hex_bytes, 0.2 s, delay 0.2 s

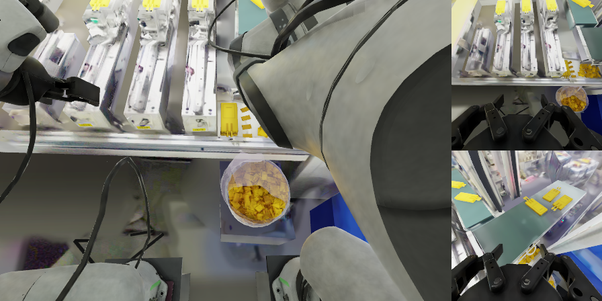R 210 365 489, 43 78 46, 73 0 -68, 88. L -296 338 295, -2 89 46, 100 3 -1, 88. Camera 719, 2 88 48, 100 -2 0

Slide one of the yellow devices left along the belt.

8687A389675D82F8D3000800800800800800800000
